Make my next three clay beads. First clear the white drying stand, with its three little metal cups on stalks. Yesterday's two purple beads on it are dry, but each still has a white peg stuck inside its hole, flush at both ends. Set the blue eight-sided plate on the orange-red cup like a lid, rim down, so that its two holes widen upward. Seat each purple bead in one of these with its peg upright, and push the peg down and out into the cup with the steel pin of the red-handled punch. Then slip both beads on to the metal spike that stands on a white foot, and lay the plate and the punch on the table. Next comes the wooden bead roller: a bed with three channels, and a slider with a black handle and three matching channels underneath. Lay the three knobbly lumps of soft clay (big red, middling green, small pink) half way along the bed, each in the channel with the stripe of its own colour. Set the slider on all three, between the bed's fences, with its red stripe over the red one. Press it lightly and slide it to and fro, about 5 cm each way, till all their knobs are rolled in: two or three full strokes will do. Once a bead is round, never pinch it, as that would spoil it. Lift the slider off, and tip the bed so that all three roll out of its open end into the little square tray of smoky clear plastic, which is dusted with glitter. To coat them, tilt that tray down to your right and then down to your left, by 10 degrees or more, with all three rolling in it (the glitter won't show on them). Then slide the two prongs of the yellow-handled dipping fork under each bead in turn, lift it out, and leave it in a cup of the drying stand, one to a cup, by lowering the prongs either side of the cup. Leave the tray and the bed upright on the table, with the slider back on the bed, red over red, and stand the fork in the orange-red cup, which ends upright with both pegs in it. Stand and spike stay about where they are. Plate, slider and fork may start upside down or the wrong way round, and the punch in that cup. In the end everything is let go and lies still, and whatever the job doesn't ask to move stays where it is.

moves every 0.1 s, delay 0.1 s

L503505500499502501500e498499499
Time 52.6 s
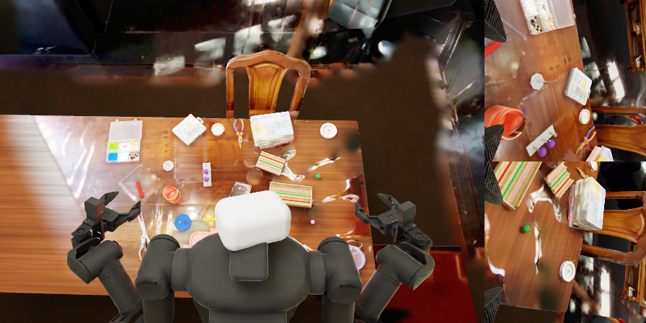C570 R617780320469558575593501538093e583760210 L394782320529559576594499465093e431761211

L511519501495506504500e494495495
L523538500491512508500e489490491
L537554496487519510500e485486487
L549566487485524511500e482482486
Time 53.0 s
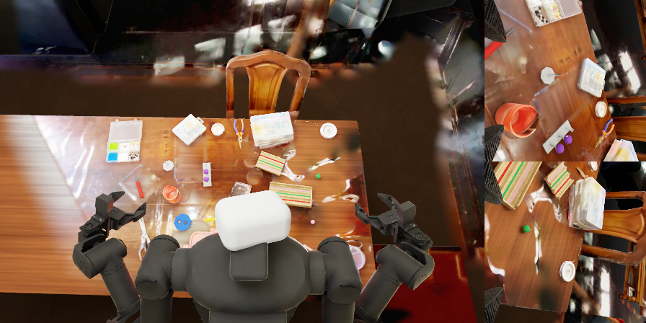C570 R617780320469558575593501538093e583760210 L401795319532570564587505452093e427758208

L559570476485528510500e482480485
L564569464485528507500e483480485
L561561457486526505500e485481488
L552547458489522503500e489484490
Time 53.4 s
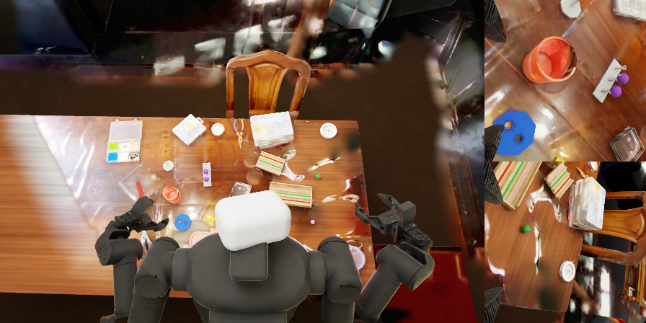C570 R617780320469558575593501538093e583760210 L423821307540584536563504422093e421751203

L534528470494514501500e493489493
L515512486497506500500e497495497
L504504495
hold
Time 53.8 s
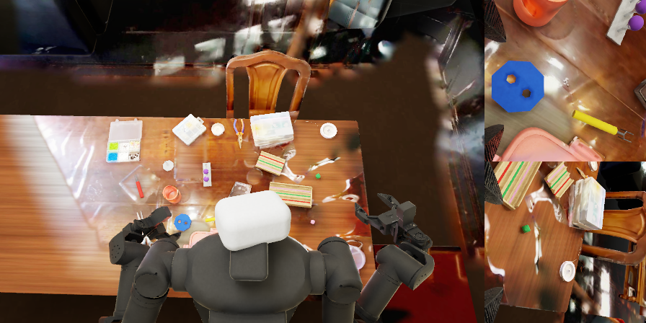C570 R617780320469558575593501538093e583760210 L431828299543587526553500415093e419748201

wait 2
L505510503e502504503
L515527507500499500500e506512509
L520531509e507514510
L515518504e505508506
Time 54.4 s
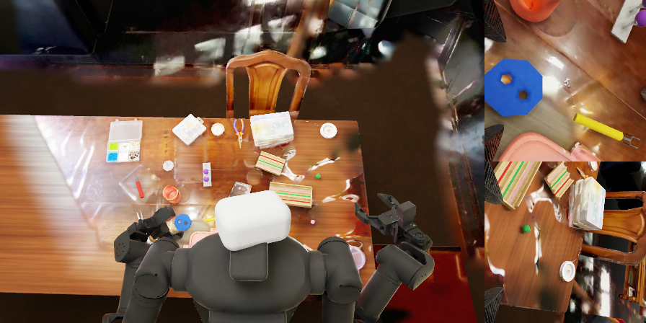C570 R617780320469558575593501538093e583760210 L435836301542587526553500415093e420751203

L505505502
hold
hold
hold
L501500501500499500460
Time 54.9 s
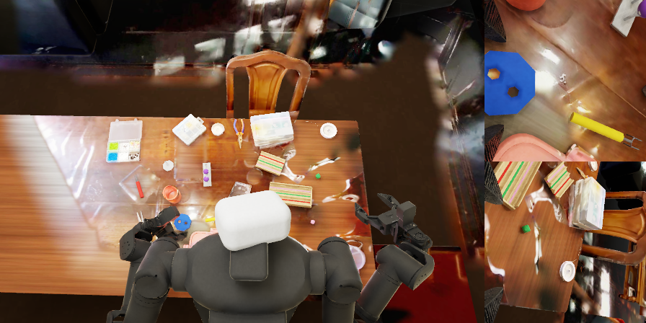C570 R617780320469558575593501538093e583760210 L436838302542587526553500415093e421752204

L501500500500499500460
L501499500501500500460
L500499500501500500460
L500500499500500500460
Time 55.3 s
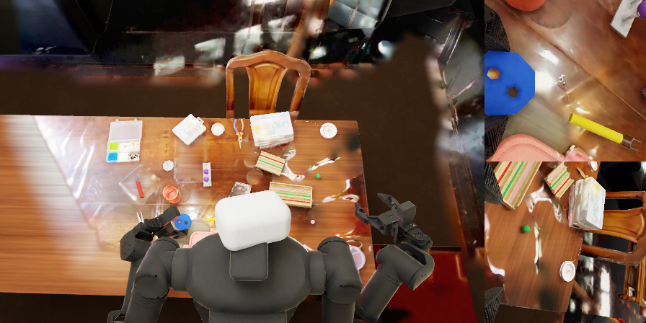C570 R617780320469558575593501538093e583760210 L437838302542587527554500416072e421752204

L499500500500500500460
L499499500500500500460
L499484500
L499469500
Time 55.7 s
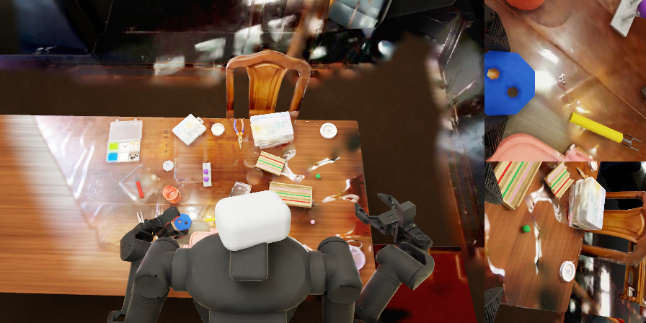C570 R617780320469558575593501538093e583760210 L437837301542587527554500416072e421752204

L490460506
L482458510
L476457513e480495507
L476457515e479496509
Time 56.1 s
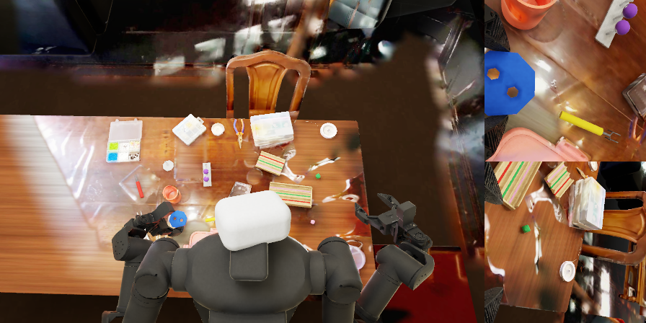C570 R617780320469558575593501538093e583760210 L432820304543586526554499416072e417750204

L476457515
L476456515
L485473511
L493490506
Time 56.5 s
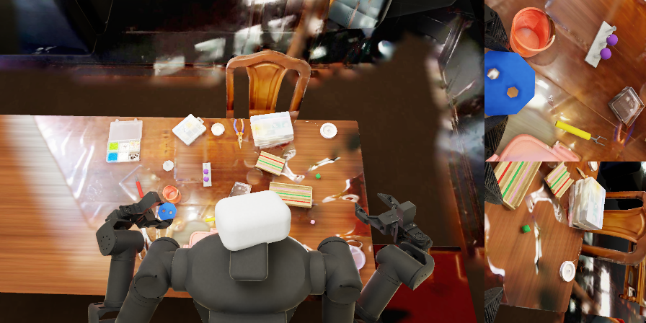C570 R617780320469558575593501538093e583760210 L424805309542587527554500416072e412749207

L499498500
hold
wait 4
L501501501500502500490e496500503
L502504503499507500490e489498508
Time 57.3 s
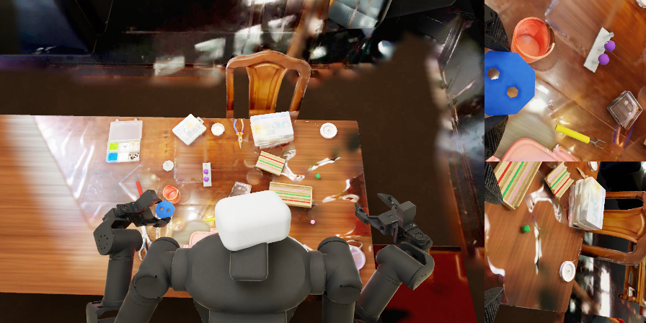C570 R617780320469558575593501538093e583760210 L424805309542587527553500415072e409749209

L503508505499514499490e480497515
L502510507499520499490e472494522
L498511507499523500490e467490527
L493509506499525500490e465486531
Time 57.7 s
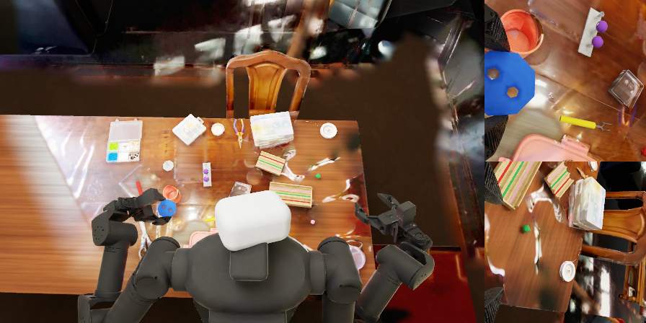C570 R617780320469558575593501538093e583760210 L426808311549586514529499404072e401746217

L488506505499525500490e464483534
L481502506500523500490e466479535
L477498506500522501490e469477535
L473495506500519502490e474477533
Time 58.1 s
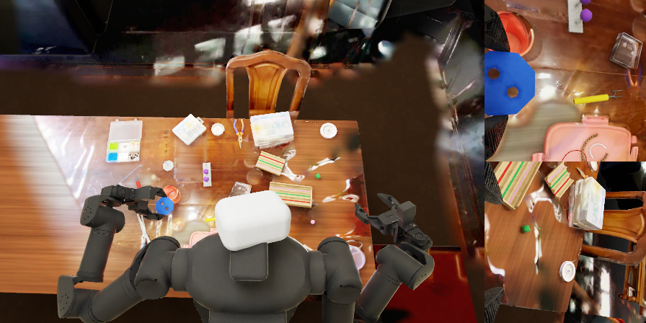C570 R617780320469558575593501538093e583760210 L420808313552586496494499400072e388739229

L475493507500515502490e480479528
L479493505500511502490e486483521
L486496503500506501490e492489513
L493499502e497495505
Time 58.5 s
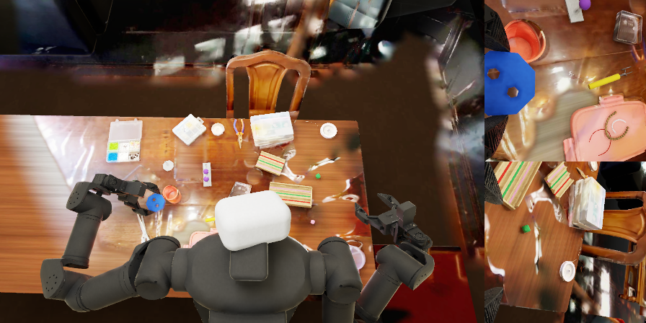C570 R617780320469558575593501538093e583760210 L413805315549587489477500403072e382733238

L498501501
hold
hold
hold
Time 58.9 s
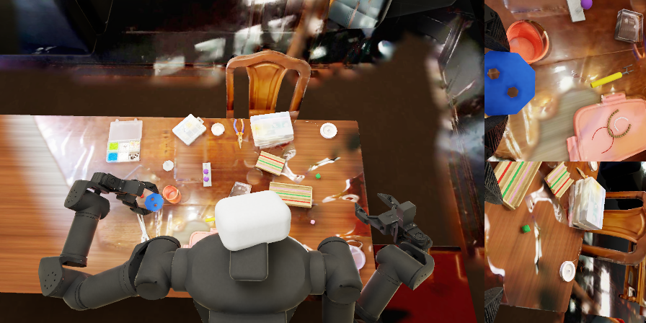C570 R617780320469558575593501538093e583760210 L412806315549587488477500403072e382732240

L504503504e501503502
L514510513500500503490e503509510
L525517524500500506490e505516519
L534516531502501507490e506518526
L532512531503501507490e506515526
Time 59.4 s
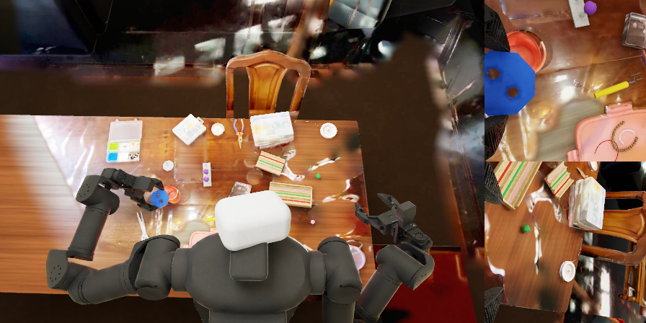C570 R617780320469558575593501538093e583760210 L419811323541590489478498402072e383736245

L523506522503501505490e504510519
L512501510e502505509
L504500503
hold
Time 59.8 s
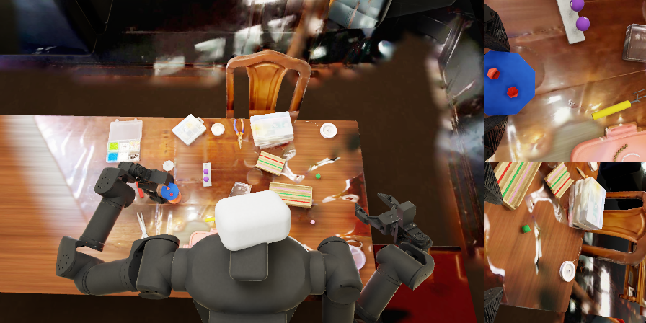C570 R617780320469558575593501538093e583760210 L425813329537592491477500403072e384739251

hold
hold
L501502500
L501504500
L500504500
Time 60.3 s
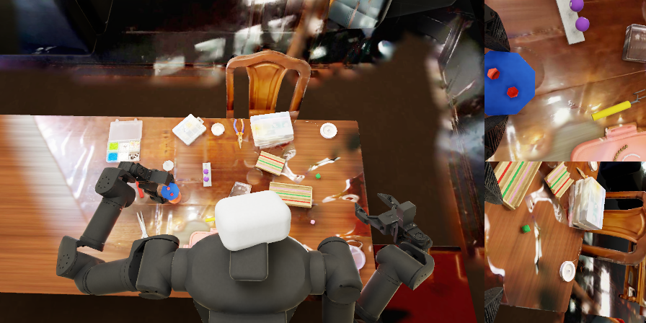C570 R617780320469558575593501538093e583760210 L425813329537592491477500403072e384739251

L500503500
L500502500e497495503
L501503500e497494503
L499504499
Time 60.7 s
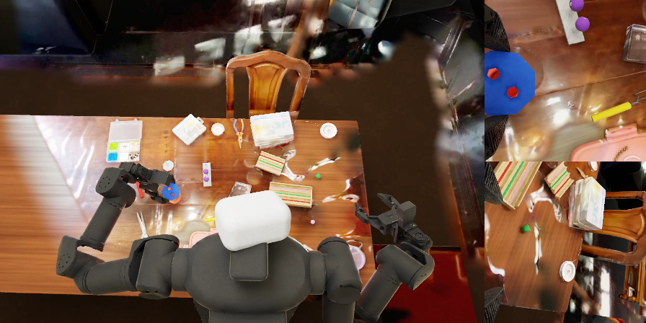C570 R617780320469558575593501538093e583760210 L425814329538592492478500403072e384739251

L500503499
L498501501
L496501501
L496501501
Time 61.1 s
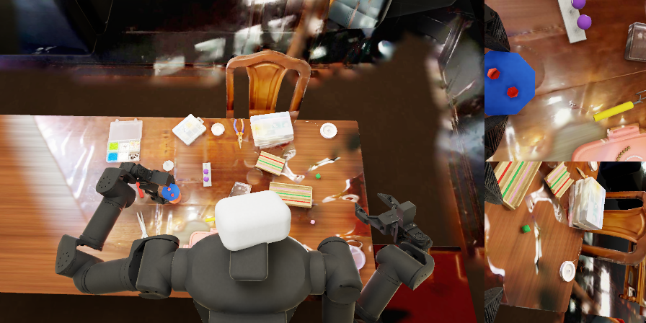C570 R617780320469558575593501538093e583760210 L425815329537592491477500403072e384738251

L497501501
L498501501500500499490
L500501500499500497490
L500502500499500496490
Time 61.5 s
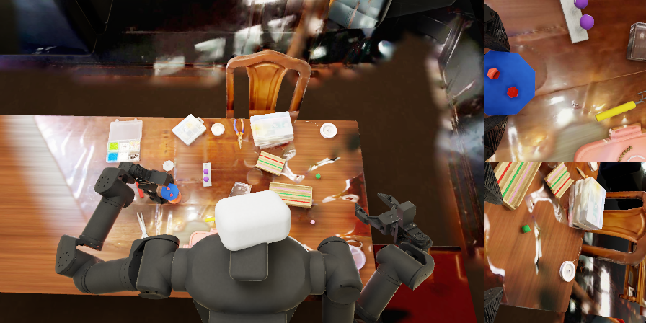C570 R617780320469558575593501538093e583760210 L424816329539592491477500403072e384738252

L500502500499500497490
L500502500499500497490
L500502500499500497490
L500501500
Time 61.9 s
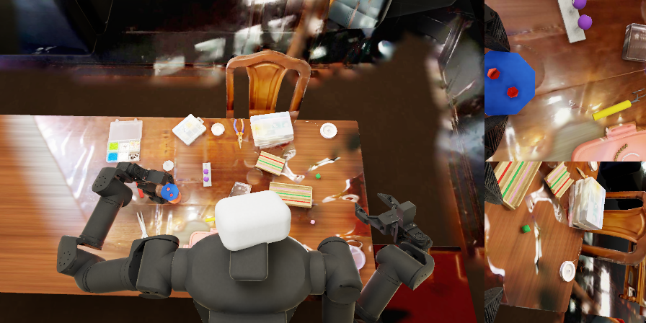C570 R617780320469558575593501538093e583760210 L424816329543590490477500403072e384739252

hold
hold
hold
L501500500500500499515
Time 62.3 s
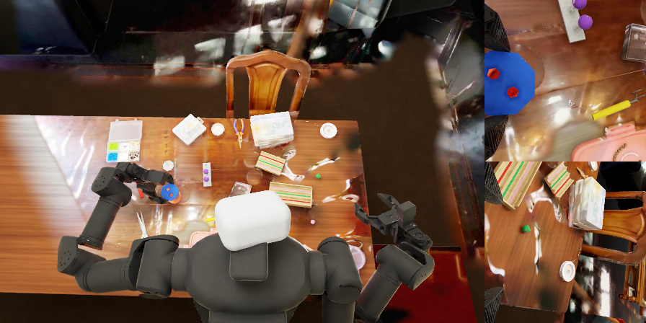C570 R617780320469558575593501538093e583760210 L424817329543589489477499403072e385739253

L500500500500500500515
L499500500500500500513
L500500500500500500507
hold
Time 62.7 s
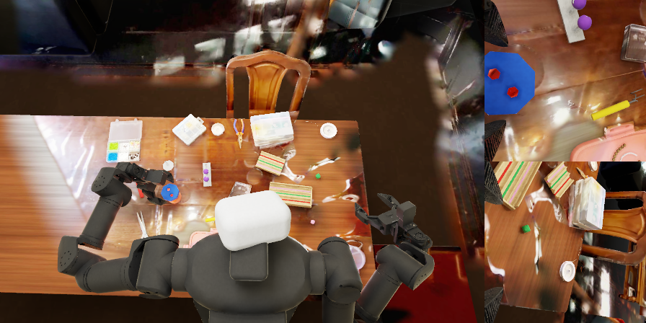C570 R617780320469558575593501538093e583760210 L424817329544589489477499403085e385739253

hold
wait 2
L500480500
L500460500
L497469503
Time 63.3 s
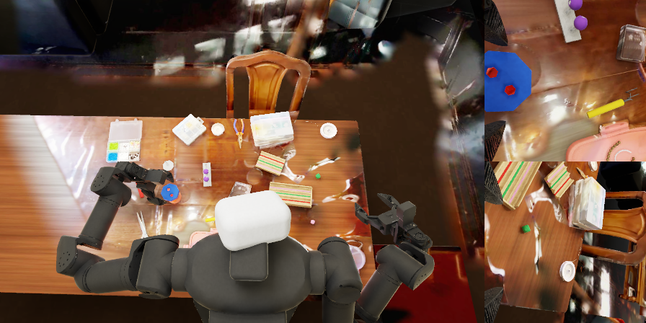C570 R617780320469558575593501538093e583760210 L425809329545589489478499403086e384738252

L497490502
L499501498
hold
hold
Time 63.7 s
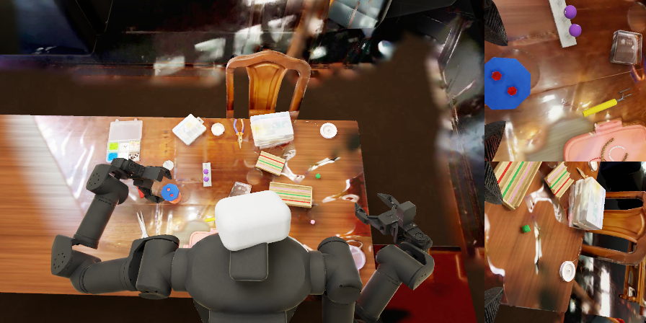C570 R617780320469558575593501538093e583760210 L424807329544589489477499403086e382736252

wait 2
L503499503501499499500e500500500
L512497512502495496500e501501503
L523494523502490491500e501503507
L532491533502485487500e502504512
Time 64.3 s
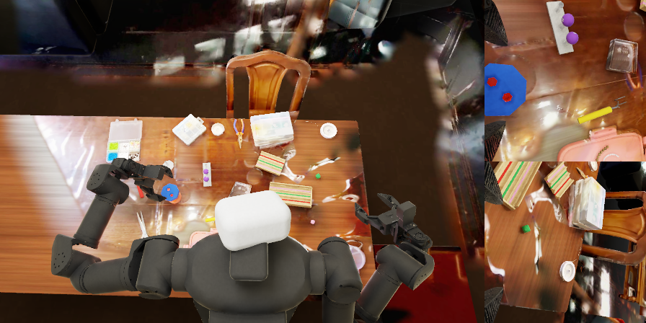C570 R617780320469558575593501538093e583760210 L429805334550586495485502401086e383736253

L536489541501481485500e503505515
L537489545500478484500e504506519
L536491547497476485500e505505521
L532496543493475487500e505504524
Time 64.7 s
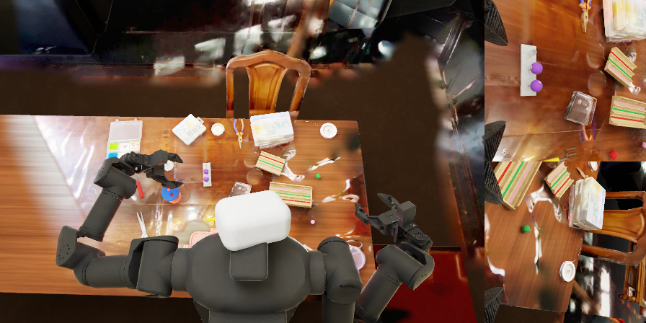C570 R617780320469558575593501538093e583760210 L442801349566574511514502401086e384737259

L529502537490476489500e505502526
L524509527488477493500e505500526
L520517516485480498500e505498526
L517521503482484502500e506497527
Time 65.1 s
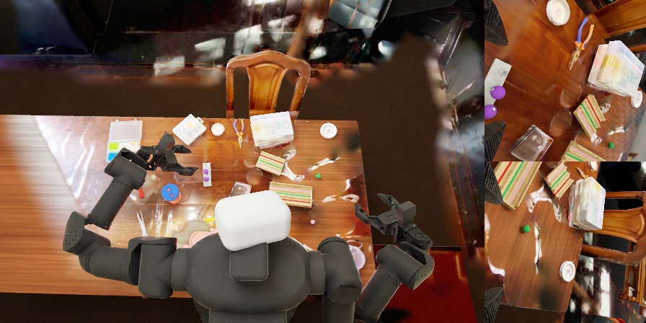C570 R617780320469558575593501538093e583760210 L454804363568569525550481416086e386738269

L513522492482487505500e505495526
L509521482483491507500e504493523
L504520475483494509500e504493521
L500516474485497510500e504493519
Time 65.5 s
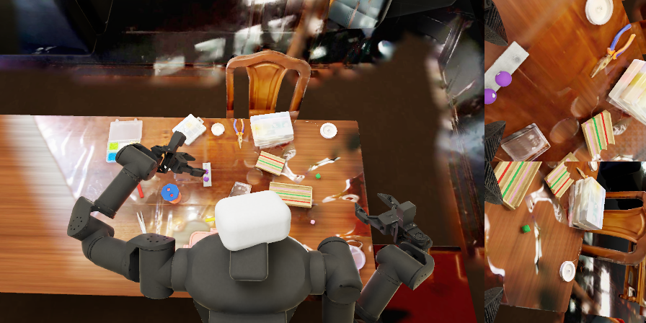C570 R617780320469558575593501538093e583760210 L457812358558579517564468430086e388736278

L498511476488499509500e503493515
L497507481492500506500e502495510
L498504488495501504500e501497506
L499502495e501498503
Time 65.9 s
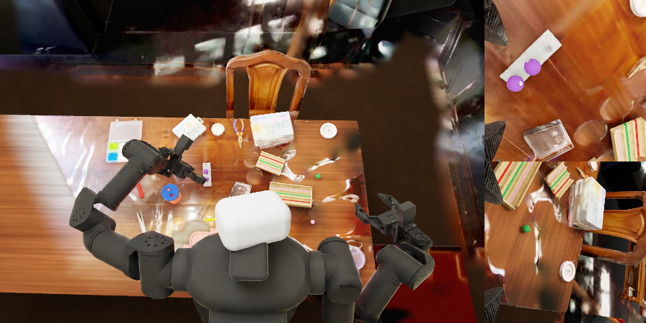C570 R617780320469558575593501538093e583760210 L456816348548587505569465437086e389734283

hold
hold
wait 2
L505510502497500501500e509507510
L514528502491501504500e528517529
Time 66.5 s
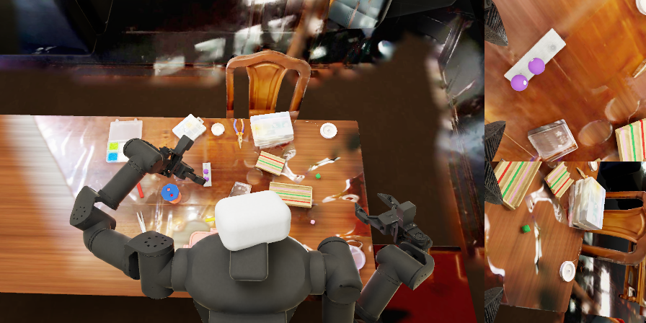C570 R617780320469558575593501538093e583760210 L456818349547588503570465437086e392735286

L519531501489502505500e534518534
L515516500494502502500e521509521
L503503502
L498500501
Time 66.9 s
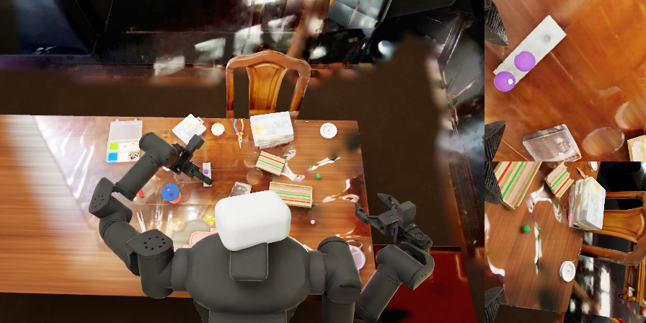C570 R617780320469558575593501538093e583760210 L461826349543590494570462439086e399739293

L498500500
hold
hold
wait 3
L500500500500500500460
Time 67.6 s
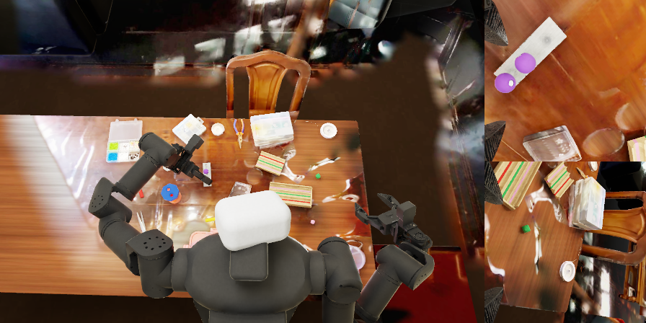C570 R617780320469558575593501538093e583760210 L460826349543590494570463439086e399738293

L500500500500500500460
L500500500500500500460
L500500500500500500460
L500500500500500500460
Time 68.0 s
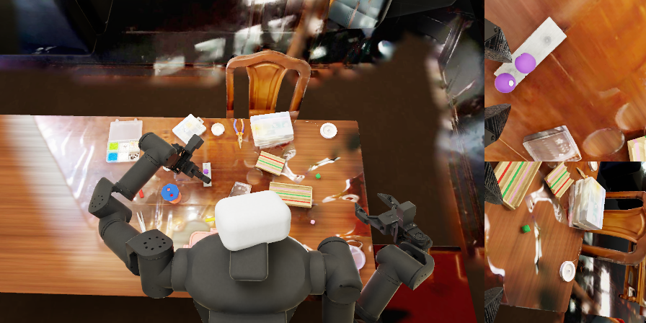C570 R617780320469558575593501538093e583760210 L460826349543590494570463439039e399738293

L500500500500500500461
L500500500500500500474
L500500500500500500477
L500500500500500500477
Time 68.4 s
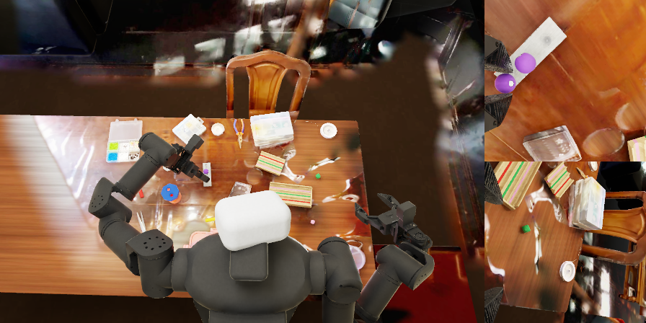C570 R617780320469558575593501538093e583760210 L460826349543590494570463439024e399738293

L500500500500500500477
L500485500
L500470500
L500475505
L499490505e498493504
Le499495503
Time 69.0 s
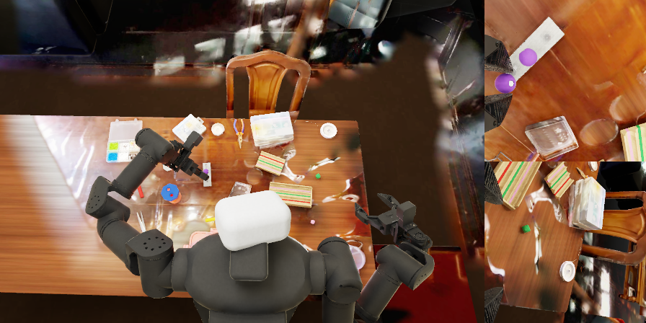C570 R617780320469558575593501538093e583760210 L461818349544590494570462439024e398736293

L498501500
hold
hold
L509492505501500498490e502502501
L528474512505499491490e504508498
